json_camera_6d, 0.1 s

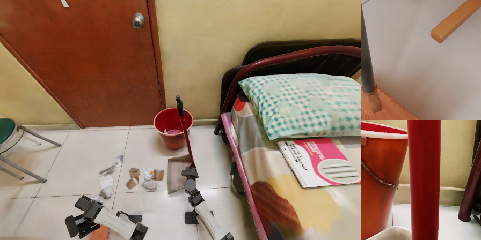R 91 321 1017, 14 -76 64, 98 0 -22, 17. L -507 601 811, -54 81 22, -68 -58 45, 60. Camera 1209, 0 -63 -78
{"right": {"position": [0.091, 0.321, 1.017], "rotation": [-0.164, -0.651, -0.741, 0.976, 0.002, -0.218], "gripper": 0.017}, "left": {"position": [-0.507, 0.601, 0.811], "rotation": [-0.492, -0.091, -0.866, -0.682, -0.578, 0.448], "gripper": 0.060}}

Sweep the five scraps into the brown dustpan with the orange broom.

{"right": {"position": [0.093, 0.323, 1.020], "rotation": [-0.172, -0.660, -0.732, 0.973, 0.003, -0.231], "gripper": 0.000}, "left": {"position": [-0.497, 0.606, 0.794], "rotation": [-0.467, -0.106, -0.878, -0.706, -0.553, 0.443], "gripper": 0.060}}
